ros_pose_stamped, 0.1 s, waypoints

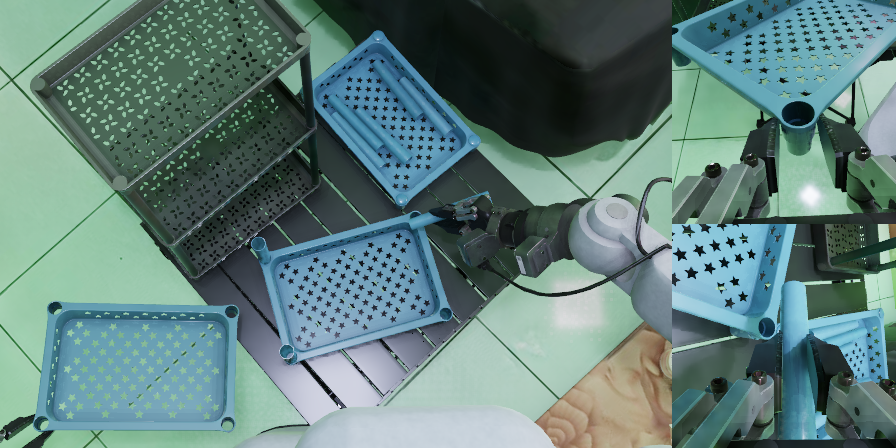R 406 -112 137, 31 63 -71, 68 38 63, 18. L 94 458 191, 53 -55 -64, -71 -70 1, 24. Camera 103 47 1340, 24 0 -97, -1 -100 0
right_pose: {position: {x: 0.4061, y: -0.1117, z: 0.1370}, orientation: {x: -0.409, y: -0.829, z: -0.380, w: 0.001}}
right_gripper: {position: 0.0177}
left_pose: {position: {x: 0.0939, y: 0.4582, z: 0.1905}, orientation: {x: 0.837, y: -0.348, z: 0.389, w: 0.167}}
left_gripper: {position: 0.0242}

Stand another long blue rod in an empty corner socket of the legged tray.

right_pose: {position: {x: 0.3535, y: -0.1227, z: 0.1359}, orientation: {x: -0.265, y: -0.883, z: -0.385, w: -0.033}}
right_gripper: {position: 0.0000}
left_pose: {position: {x: 0.0934, y: 0.4583, z: 0.1901}, orientation: {x: 0.836, y: -0.348, z: 0.390, w: 0.167}}
left_gripper: {position: 0.0000}
